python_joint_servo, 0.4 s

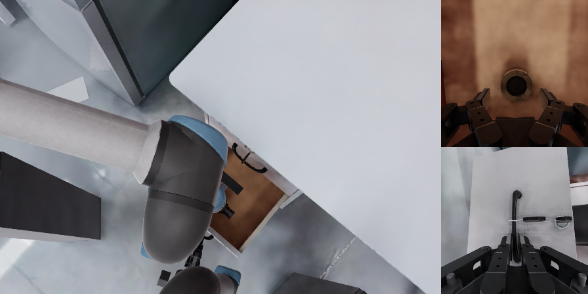R joints -151 43 58 -197 -163 1, 81 -29 189, 95 9 -29, 30 -11 95, 8. L joints -196 19 82 -192 -86 -63, 203 -33 156, 7 -2 -100, -34 -94 0, 68. Camera 60 -102 1585, 21 8 -97, 36 -93 0
right.servo_j([-2.641, 0.744, 1.018, -3.444, -2.846, 0.019])
right.gripper.move(0.008)
left.servo_j([-3.428, 0.330, 1.427, -3.356, -1.498, -1.098])
left.gripper.move(0.068)

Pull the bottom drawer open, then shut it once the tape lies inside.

right.servo_j([-2.636, 0.739, 1.026, -3.444, -2.845, 0.023])
right.gripper.move(0.000)
left.servo_j([-3.426, 0.073, 1.769, -3.449, -1.498, -1.096])
